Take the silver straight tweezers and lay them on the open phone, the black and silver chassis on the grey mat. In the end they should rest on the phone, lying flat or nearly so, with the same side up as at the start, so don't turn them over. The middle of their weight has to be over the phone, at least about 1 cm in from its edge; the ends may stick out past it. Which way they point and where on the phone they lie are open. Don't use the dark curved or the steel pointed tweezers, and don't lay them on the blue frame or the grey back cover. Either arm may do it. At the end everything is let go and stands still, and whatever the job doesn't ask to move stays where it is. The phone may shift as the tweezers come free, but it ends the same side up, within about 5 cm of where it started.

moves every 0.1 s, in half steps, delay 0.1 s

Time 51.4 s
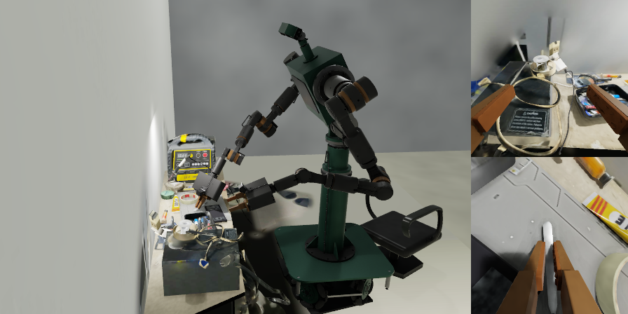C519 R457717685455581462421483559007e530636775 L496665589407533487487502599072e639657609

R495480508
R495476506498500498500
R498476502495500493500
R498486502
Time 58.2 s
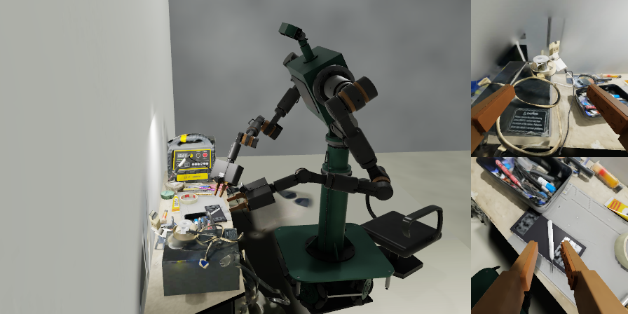C519 R481700680466582454420500560022e536644784 L496665589407533487487502599072e639657609

hold
hold
hold
hold
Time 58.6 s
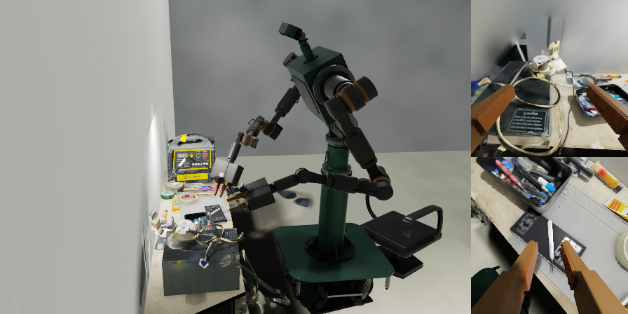C519 R481700680466582454420500560022e536644784 L496665589407533487487502599072e639657609

hold
hold
hold
hold
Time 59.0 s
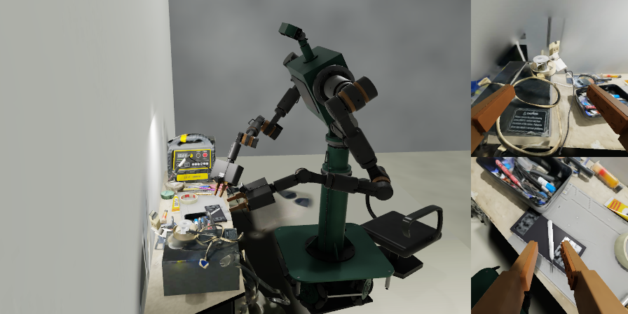C519 R481700680466582454420500560022e536644784 L496665589407533487487502599072e639657609

done
